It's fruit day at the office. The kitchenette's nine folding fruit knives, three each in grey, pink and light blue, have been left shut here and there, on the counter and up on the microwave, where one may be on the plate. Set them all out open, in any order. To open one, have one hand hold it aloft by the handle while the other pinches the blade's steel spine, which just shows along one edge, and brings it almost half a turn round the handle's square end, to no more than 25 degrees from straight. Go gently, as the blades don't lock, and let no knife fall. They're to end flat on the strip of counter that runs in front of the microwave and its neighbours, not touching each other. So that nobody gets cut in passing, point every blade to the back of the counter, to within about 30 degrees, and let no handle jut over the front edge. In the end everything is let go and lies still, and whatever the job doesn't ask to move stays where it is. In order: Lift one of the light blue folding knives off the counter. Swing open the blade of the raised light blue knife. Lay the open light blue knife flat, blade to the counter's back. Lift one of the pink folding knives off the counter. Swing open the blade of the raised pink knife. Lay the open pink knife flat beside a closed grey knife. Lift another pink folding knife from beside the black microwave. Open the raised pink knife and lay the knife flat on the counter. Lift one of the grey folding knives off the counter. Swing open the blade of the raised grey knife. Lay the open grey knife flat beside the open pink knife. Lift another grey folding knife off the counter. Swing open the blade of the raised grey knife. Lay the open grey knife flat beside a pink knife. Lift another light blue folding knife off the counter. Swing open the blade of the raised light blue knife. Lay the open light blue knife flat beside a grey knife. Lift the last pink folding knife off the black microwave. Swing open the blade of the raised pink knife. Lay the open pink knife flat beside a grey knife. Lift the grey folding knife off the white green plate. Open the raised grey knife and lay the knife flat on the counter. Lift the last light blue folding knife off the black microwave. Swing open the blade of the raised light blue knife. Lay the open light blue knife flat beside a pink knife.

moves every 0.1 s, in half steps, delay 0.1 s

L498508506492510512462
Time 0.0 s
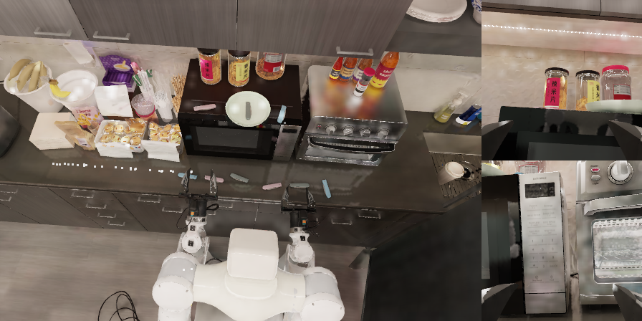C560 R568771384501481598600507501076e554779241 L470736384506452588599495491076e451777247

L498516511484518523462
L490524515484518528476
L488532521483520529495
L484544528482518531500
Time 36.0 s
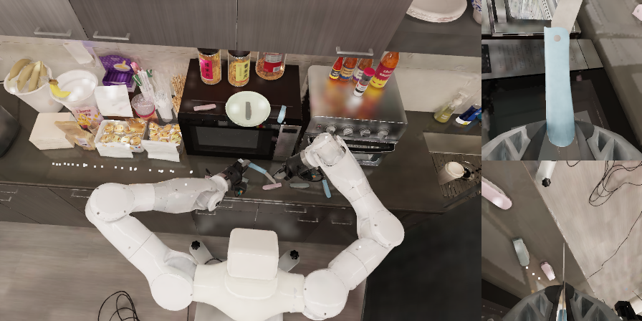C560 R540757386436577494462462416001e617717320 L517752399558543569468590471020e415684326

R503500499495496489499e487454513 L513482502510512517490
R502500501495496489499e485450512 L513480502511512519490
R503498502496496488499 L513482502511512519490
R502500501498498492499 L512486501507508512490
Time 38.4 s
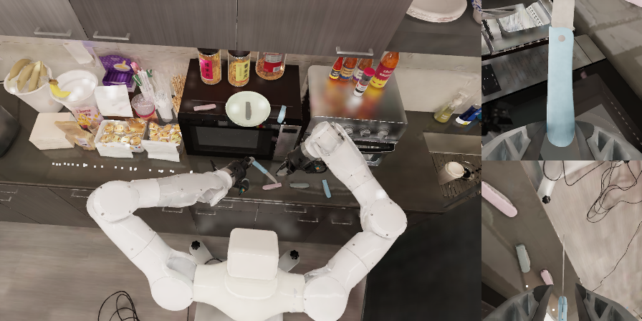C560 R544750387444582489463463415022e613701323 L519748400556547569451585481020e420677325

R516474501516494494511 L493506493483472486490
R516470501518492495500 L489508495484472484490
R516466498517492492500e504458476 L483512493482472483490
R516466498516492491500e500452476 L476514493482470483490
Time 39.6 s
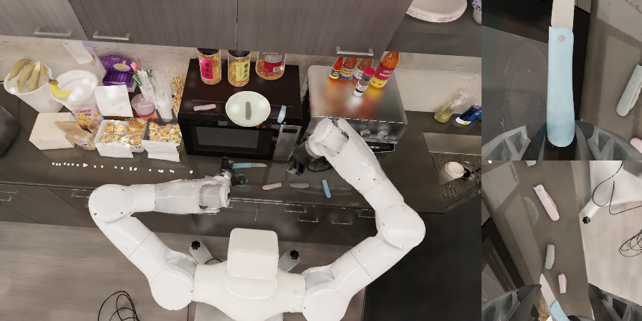C560 R551737388463593508475499403037e612683313 L498759399522562575510575435020e413691328

R492532502507492483500 L446532495484470484490
R489536502507492483500e477480509 L445534492481470485490e483500482
R486544503504492483500e472478513 L445532497484470484490e487492479
R488546504502490482500 L441532499486470486490
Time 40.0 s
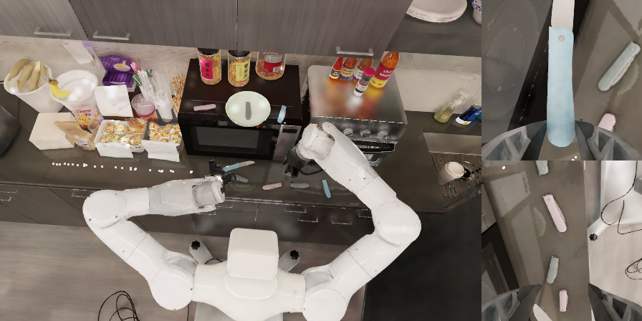C560 R549744389474596511481506402037e609680315 L487766397513570571533564431020e408695325

R486548503502492482500 L440536496483470486490
R486552503502492482500 L442536497484468484490
R484554502499492483500 L443536498484468484490
R485554504498492484500 L445538497482470483490e488502482
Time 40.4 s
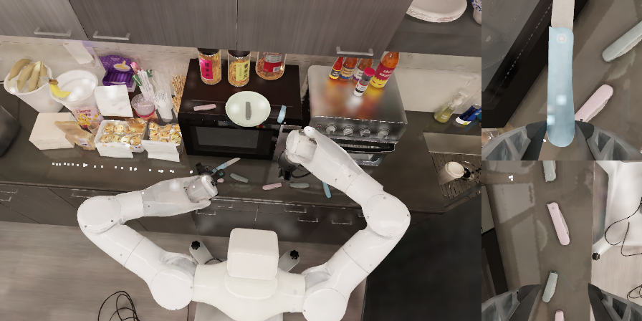C560 R546753390485598512488510401037e603679320 L475774397506577564555551433020e404698321

R485554504500492486500 L446536498484468484490e491498484
R487554506500494486500 L445538497483468486490
R486554503498492484500e457498529 L451536498483470486490
R487554506498492484500e452498528 L452536499484468484490
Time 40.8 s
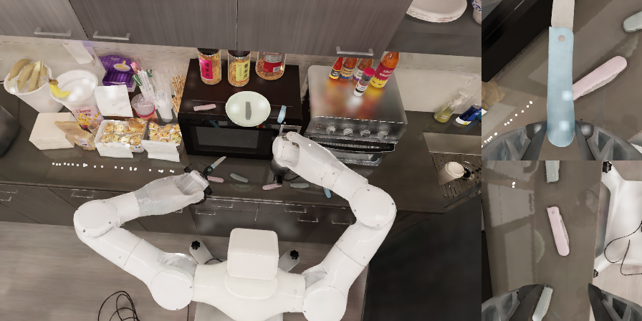C560 R543764391495599511495511401037e597680326 L464782396501584554573536442020e402699318

R488552507499492483500 L455534499484468484490
R487552506498492484500 L458536498483468486490
R488552504498492484500 L464532500484468484490
R489550505498492484500 L467532499484468484490
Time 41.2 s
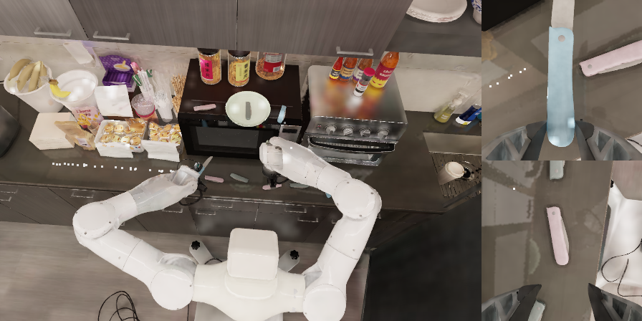C560 R540774392506599511503511401037e587681332 L456789395500590543588520458020e401701317

R489548505497492483500 L471530500484468484490
R489546505497492483500e438510524 L477530499483468486490
R491544503497492483500e436508520 L486526500483470486490e512494518
R494536506497492483500 L492522502485472487490
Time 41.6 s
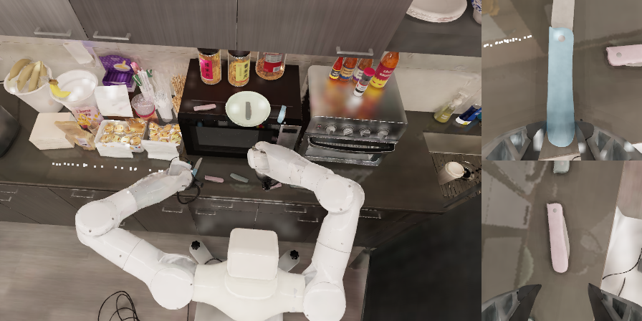C560 R537783393517598510511508401037e577683336 L451796394502595531597505478020e402702318

R498524503498494489500 L495514504491482492490
R499516502498496492500 L495516504498494499490
R499514502497496493500 L499518502
R497516501497496493500 L501518498
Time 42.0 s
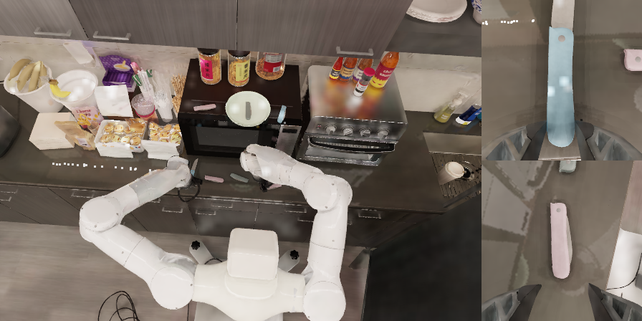C560 R536787394524597509515505401037e569685338 L450799394503597526599500488020e403702321

R501514503497496493500 L502514501
R500512500499496494500 L502514501
R499512502498494489500 L499512502
R499516502496492485500 L500512500
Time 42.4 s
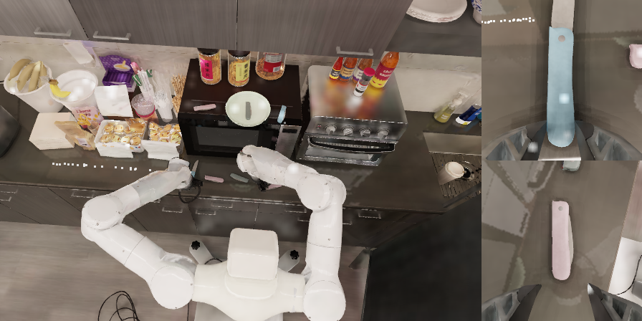C560 R536789394528595509519503402037e565686339 L450802394503597526599500488020e404703322

R499514502497494491500 L502508501
R502506501 L502502501501500498518
L500500500501500498518
L500500500500500500514
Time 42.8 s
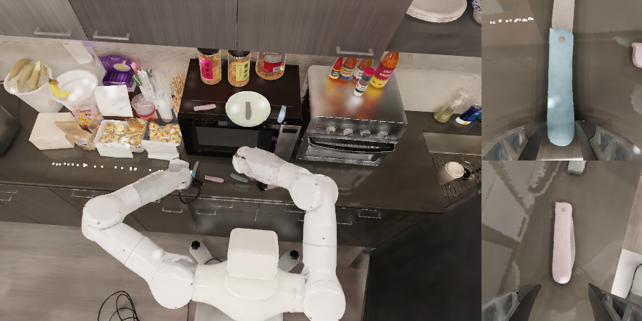C560 R536791394533594508522501402037e560688340 L450803394503597526599500488029e404703322

hold
hold
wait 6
R506520502
R509536501
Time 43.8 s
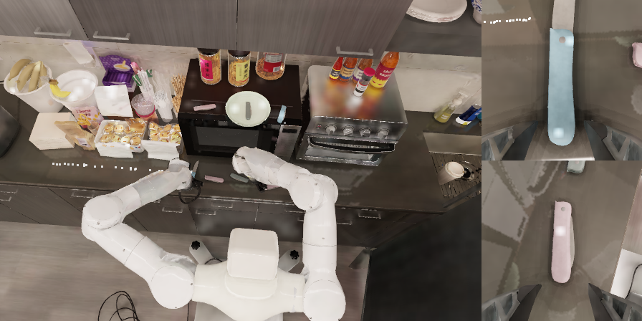C560 R536792394533594508522500402037e560689340 L450803394503597526599500488037e404703322

R507530500
R505522503
R506522506
R507522504
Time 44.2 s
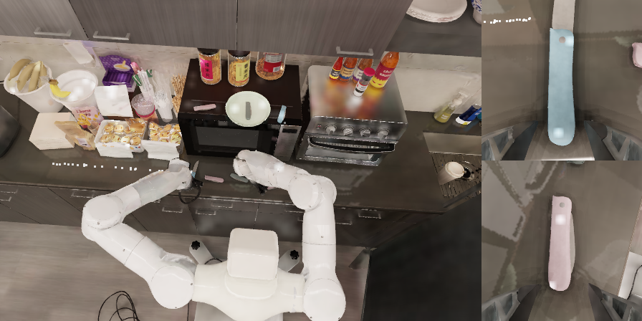C560 R537797394533594508522500403037e560692342 L450803394503597526599500488037e404703322

R505518503
R502512504
R502512504
R502512504
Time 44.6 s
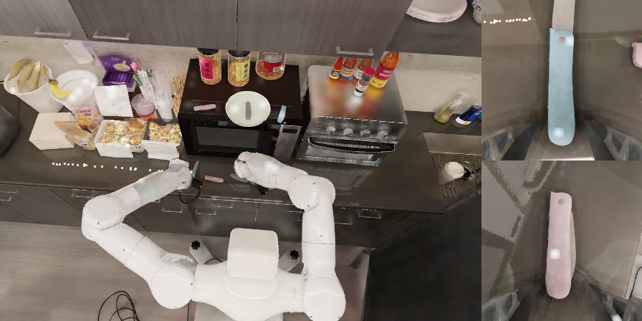C560 R538801394533594508522500402037e561694342 L450803394503597526599500488037e404703322

R502514501
R499512502
R499508502
R499508497
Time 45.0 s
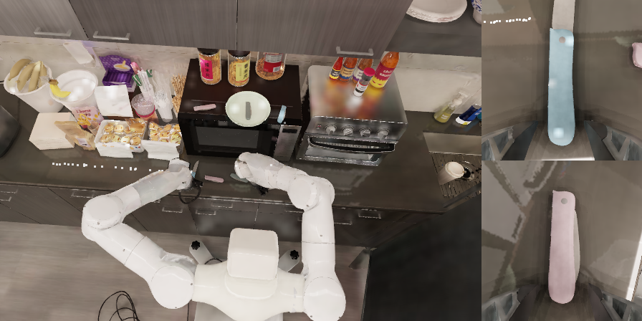C560 R538803395534594508522501402037e561696343 L450803394503597526599500488037e404703322

R499508497
R499508497
R501508496
R499508494
R499508494
R499508494
R499508494500498500462 L500472500
R499508494500498500462 L500446500
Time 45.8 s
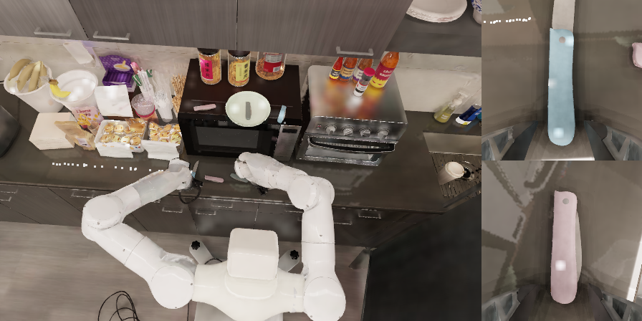C560 R538803395534594508522501402037e560696343 L450803394503597526599500488037e404703322

R498506492497498501478 L510440499504504491500
R498506492497498501480 L517448492507508483500
R498506492497500501480 L527450492508508484500
R498506492497500501480 L536448493507508486500
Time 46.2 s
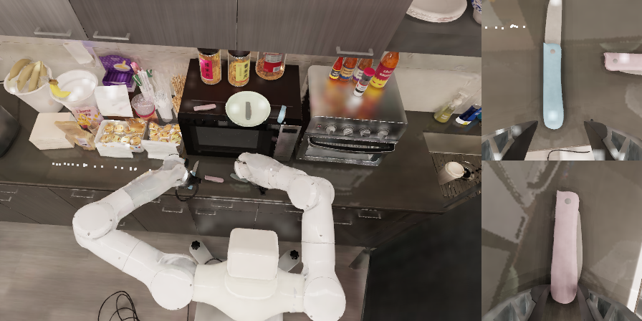C560 R538803396534594510522502403020e560695343 L452791394511595528599493485037e400702316

R498476492 L543448493506508487482
R498446492 L542448495506506487482
R497438501498512511490 L545450494505506489490
R497452498494526523490 L545450494505506489500
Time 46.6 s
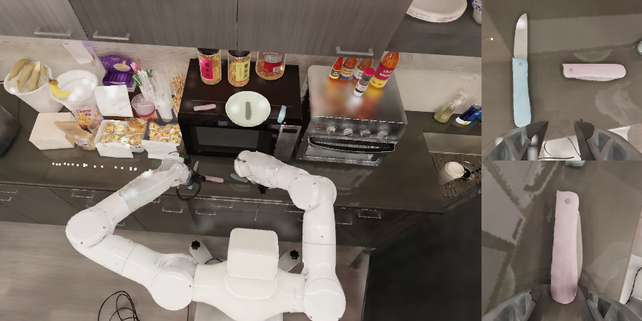C560 R538797394533594507521500402020e562692342 L461781392521593531597485479020e398702312

R496458499495532526490 L547450495504508491500
R493454503497532527490 L547452495504506491500
R491452503495530526490 L548452496506506492500
R493450507495530526490e532482488 L548454496506506492500
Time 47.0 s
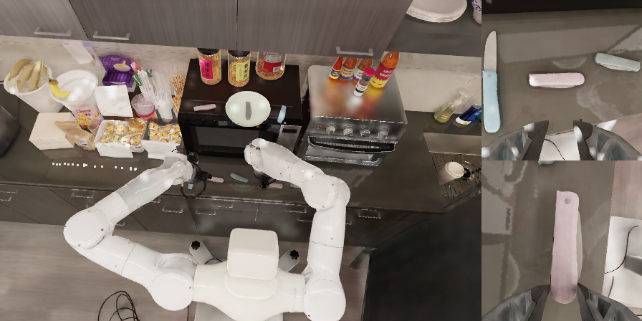C560 R537788393516599497499497400020e571689340 L470771391529590533594479475019e399700312

R489448509495530526490 L550454497506506492500
R496446514496530524490 L550454497506506492500
R492446512496532524490 L552454498504506491500
R489446512498532525490 L553454497504506491500
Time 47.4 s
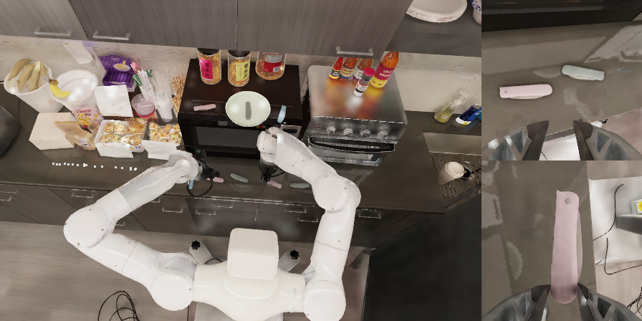C560 R536779394497599490478490403020e577687338 L481762390536587534592474471019e400697313

R489444512497530527490 L552456498506504492500
R490444515495530526490e523486487 L552456498506506492500
R489446517495530526490e517484485 L554458498504506491500
R495448518497532522490 L555458501504506491500e512494518
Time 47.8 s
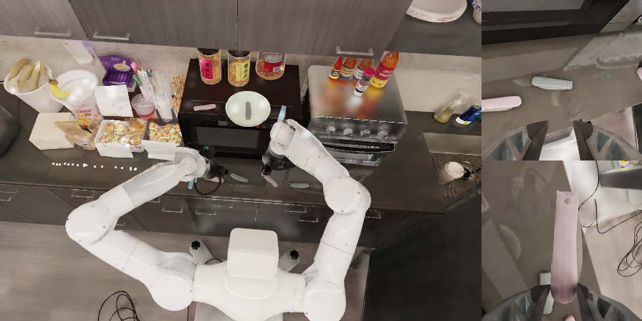C560 R533768395476596489460479411020e584685335 L491753390543583535589469466019e403693315

R498450518496532524490 L554460502507506490500e512496518
R490448515495530526490 L554460502507506490500
R490452515496530524490e523488484 L555462501505506489500
R491458513496530524490e521484480 L557464505506506487500
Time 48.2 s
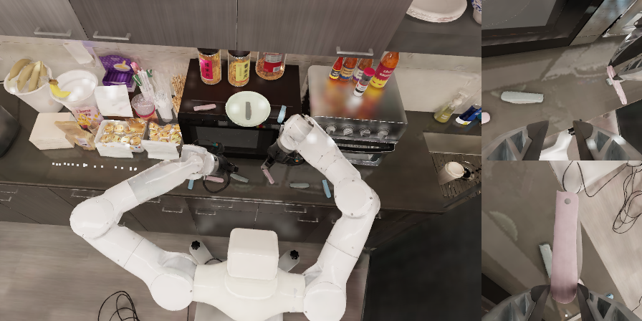C560 R531758398457590492445467423020e590685332 L503745390550579536585464461019e406691319

R498460513494530523490 L559472506506508487500
R498464513494530523490 L558476507506508487500
R492466512496530524490 L553490511508508484500
R493472507495528526490e524484475 L546502514508510484500e506528523
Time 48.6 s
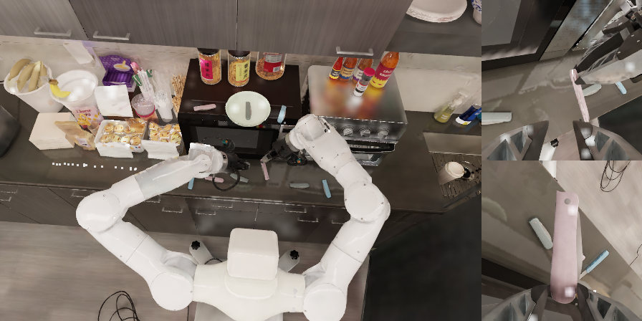C560 R530751401442581501435454439020e596683329 L515740391560571536578457455019e409690323

R496484502497516515490e501474484 L526506508504506491500e502524516
R507492504498514506490 L519506511
R498488503498516511490 L518514512
R501490503497516512490 L518518509
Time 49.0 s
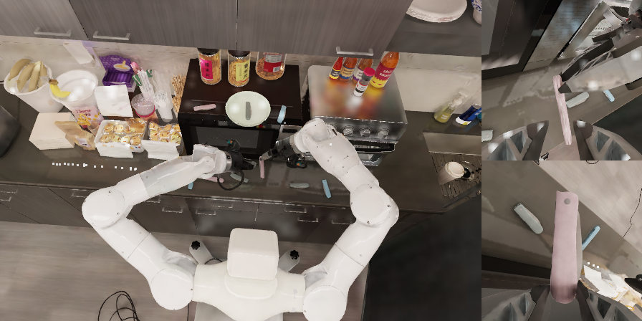C560 R528747402433574507434445450020e599681325 L521741393565567536574454451019e411693327

R501490503498512511490e499480487 L513514509
R501494503501508506490e489476491 L508508506
R502496501499508504490 L506508506
R501496503497512508490 L509508508
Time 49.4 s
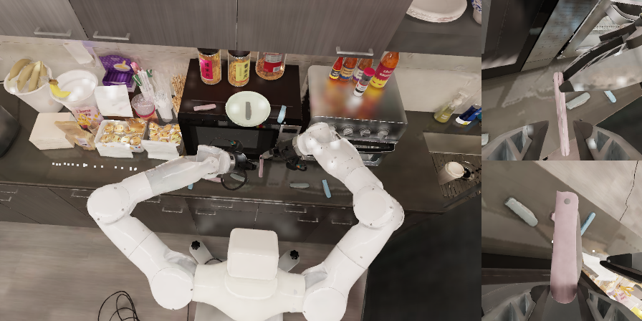C560 R528746402429569512434439456020e600679323 L524744394565567536574454451019e413693329

R502494504498514511490 L510510507
R501492503499512512490 L508508506
R502494501499510509490e503488488 L507508507
R502496501499506504490e496486492 L504504505
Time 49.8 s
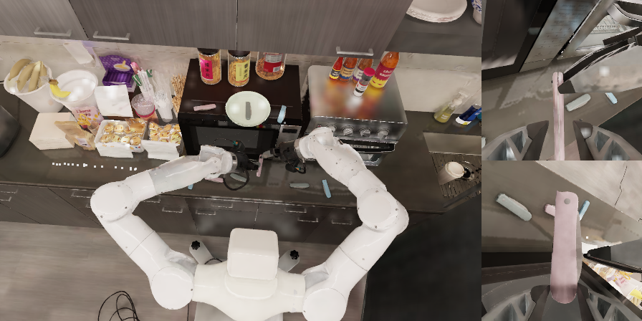C560 R528746403425564517435434463020e602679321 L526746395565567536574454451019e414693331

hold
hold
R497496501
R497496501
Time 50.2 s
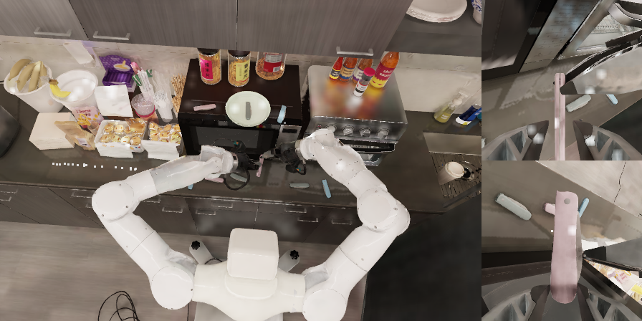C560 R528746403425564518435433464020e601677320 L526746395565567536574454451019e415693331

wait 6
L502502501
L503504502
L503504502
hold
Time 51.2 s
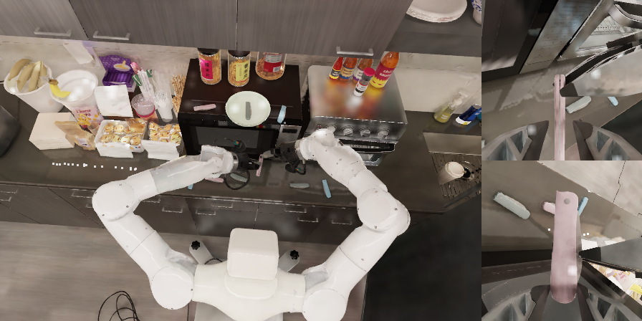C560 R528745403425563518435433464020e601677320 L526747396565566536574454451019e415693331

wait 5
L499502494
L497502491
L496502492
hold
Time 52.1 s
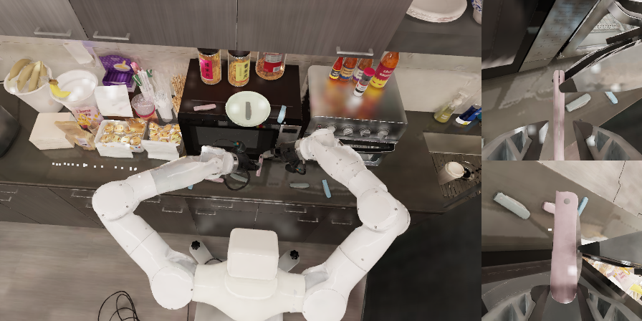C560 R528745403425563518435433464020e601677320 L526747395565567536574454451019e415693331

L498500499500500500481
L498500499500500500481
L500500500500500500494
hold
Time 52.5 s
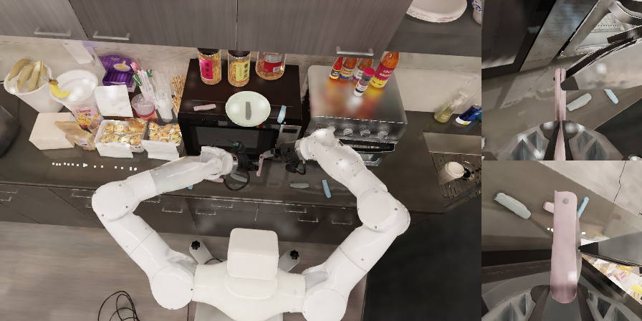C560 R528745403425564518435433464020e601677320 L526747395565567536574454451001e415693331

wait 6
R500498500500500500525
R500498500500500500525
R500500500500500500519
hold
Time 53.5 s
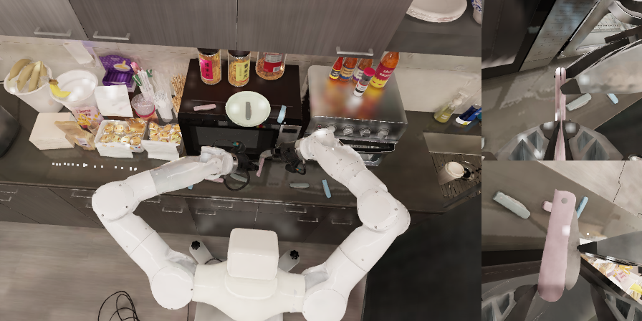C560 R528745403425563518435433464042e601677320 L526747395565567536574454451001e415693331

hold
hold
hold
R499500502492506504500 L498498499505496496499
R498498503483510510500 L497496498510494492499
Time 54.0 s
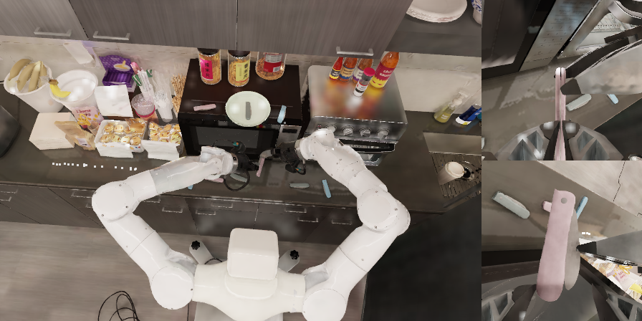C560 R528745403424563518435432465043e601677320 L526747395566566537574454451001e414694331

R500504507479512510500 L491500492518490488499
R502506508479514510500 L491498489526484483499
R501504506488508507500 L491502482526484483499
R505506503 L491502482526484483499
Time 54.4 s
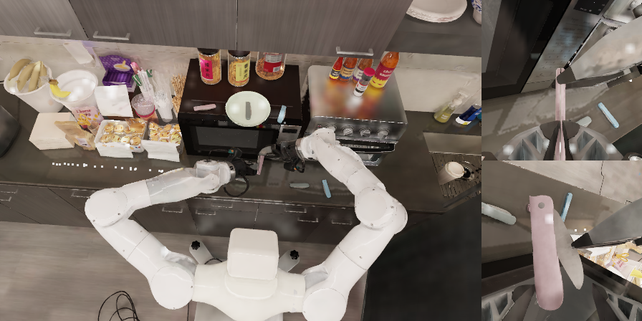C560 R526744403421559516439423479043e600678322 L525745395567554551574454451001e410697327

R503504499 L490504483526484483499
R503504499e487488501 L492506480526484483499
R511516502500500500484e491494503 L493506481527484482499
R521528504501500498484 L493508481527484482499e503540514
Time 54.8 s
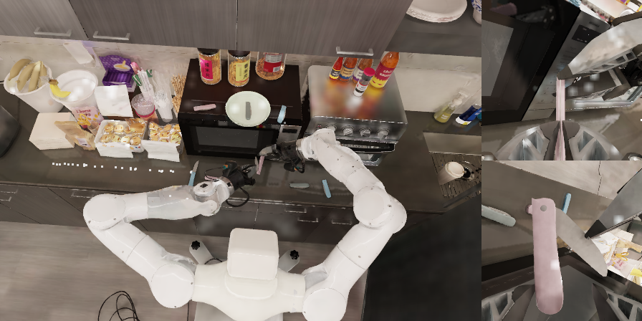C560 R527745403420558516440422481040e599678322 L523744393564529571574454451001e406704325

R516524501499502497492 L495510482526484483499e512540522
R507512497 L498508482524486482499
R506510499488508507471 L498508484519490486499
R513516502478514514471 L499510487514492490499
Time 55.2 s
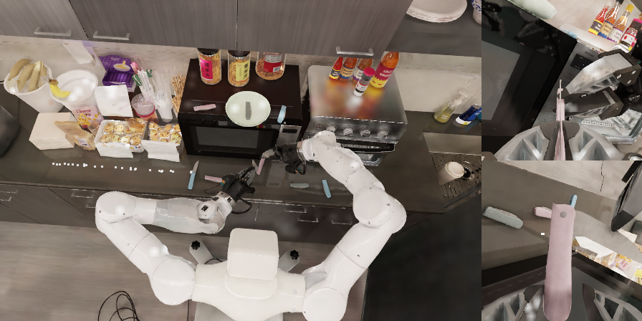C560 R528748403420558516440422483024e600679323 L521745390557506582574454451001e409712330

R519526503472518517481 L499506490513492492499
R518526502472518517481 L498506492514492493499e514550514
R517526499473518515481 L500506493514492493499e512564508
R517526499473518515490 L499504494514490490499
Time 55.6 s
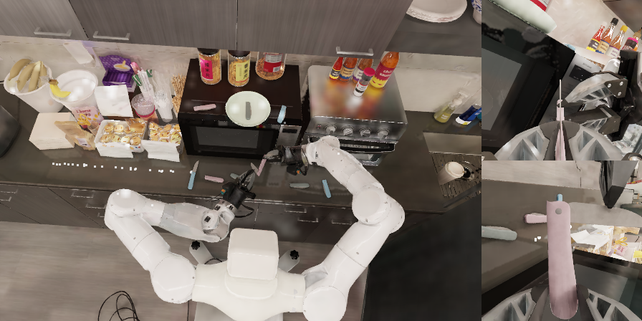C560 R531751403415550515451413505020e601682325 L521746388552493585574455451001e413719334

R516526498473516515490 L499504494514490490499
R513528494473516515490 L499504494514492490499e513562499
R512528493471518514490 L498504496514492490499e508572488
R511526491470518516490 L496502495516490491499
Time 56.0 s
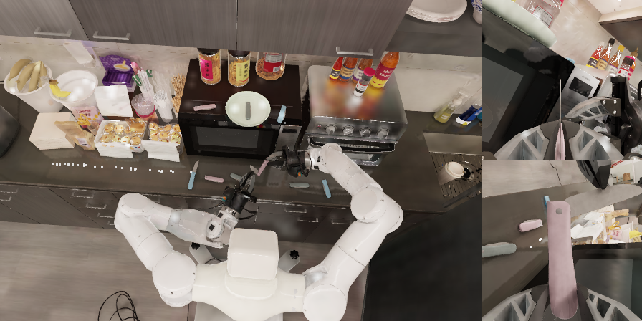C560 R533755403411541517464411529020e601685326 L520746387545480587574454451002e416731335

R509526489473516515490 L498502496516490491499
R511530488473516515490 L498506496514492490499
R507530486471516514490e518520498 L498506496514492490499e512572472
R507528483471516514490e527524492 L498504496516490491499e511580462
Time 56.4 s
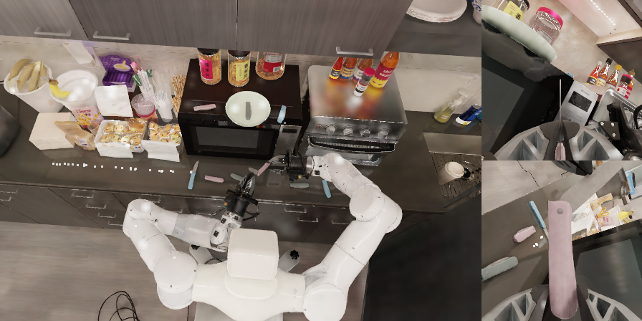C560 R534759401408533521481415550020e602687327 L520747386538468587574454451001e420742334

R504522483472516517490 L497500498516490491499
R502524482472516517490 L498502499514490490499
R502520487483508508490e523522491 L498504499509494494499e512544472
R502518487486506507490e532526485 L500504500508494496499e509546465
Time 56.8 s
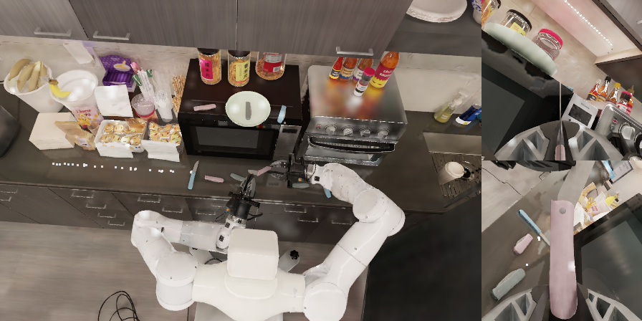C560 R535762399407527526497425566019e605690326 L520748385530457585574454451001e423755329

R498510489482510512490 L496498499511492495499
R500514486481510511490 L498502499509494494499
R500516486482508509490e527522485 L498504499509494494499e517540468
R500514486482510509490e537530477 L498504499509494494499e517546461
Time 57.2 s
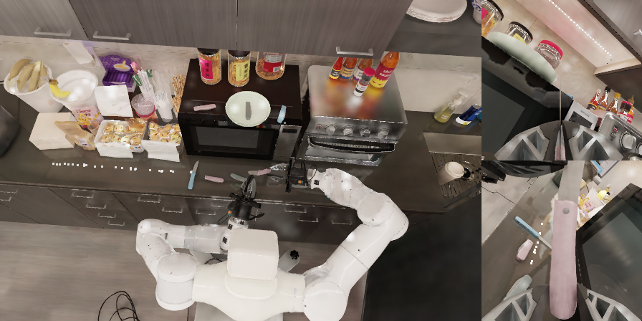C560 R534764397407523529507434574019e609693323 L519748384524451583574454451001e426762324

R498512484482510512490 L498502499511494495499
R498508489490506508490 L497500501508496496499
R500508493
R501506496e513512492 Le502510487
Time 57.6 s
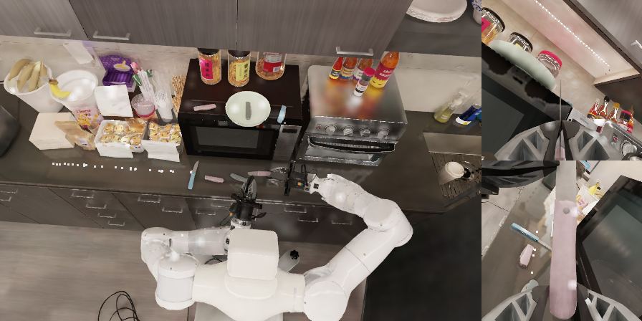C560 R534765395408520533515441579019e614697320 L519748384520445581574455451001e429768319

R501506496e513512492 Le502510487
R499504497
R501504498
R502504497
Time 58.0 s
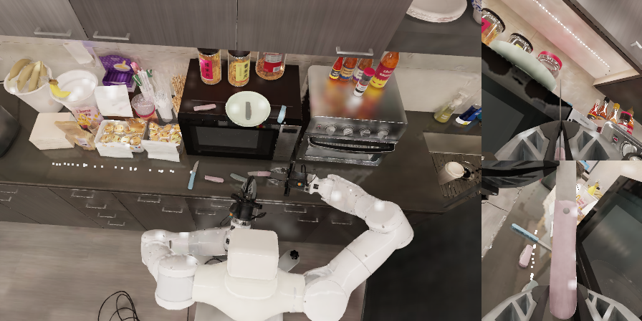C560 R534765395408520533516441579019e615698320 L519748384520445581574455451001e429769317

R502504497
R501504498
R501504498
R501504496
R501504496
R501504498
R501504498
R501504496
R501504496
R502504497
R502504497
R502504497
R502504497
R502504497
R499504497
R499504497 L500500500500500500517
R501504498 L500500500500500500517
L501500498500500500512
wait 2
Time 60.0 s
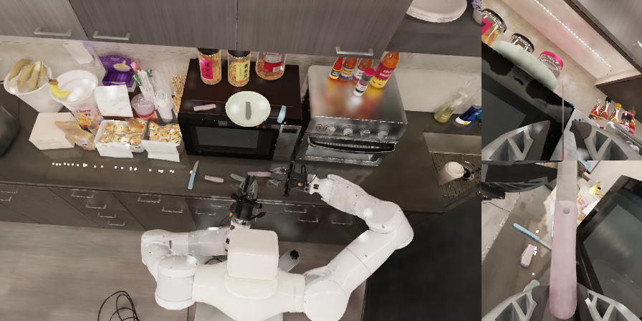C560 R534766395408520532515441580019e615698320 L519749384520445581575454451018e429769317

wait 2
L502500497
L502502494
L495516475
Re520522485 L490528457e491524448
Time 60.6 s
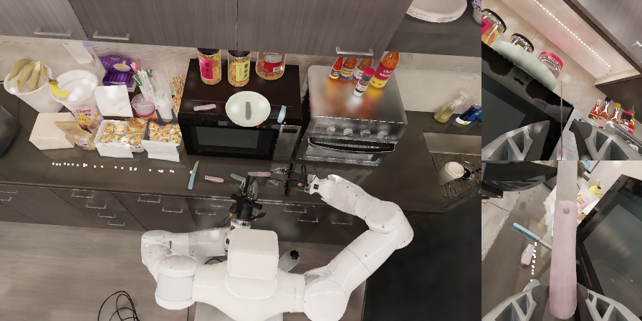C560 R534766395408520533515442580019e615698320 L519749383520445581575455451018e429769317

R500502500489512498490e530516470 L487530469486508496520e476508457
R503498502481524497490 L481520489473514489520
R499494494479524498490 L472518503470516487510
R503498495479526496490 L466524511468516490500
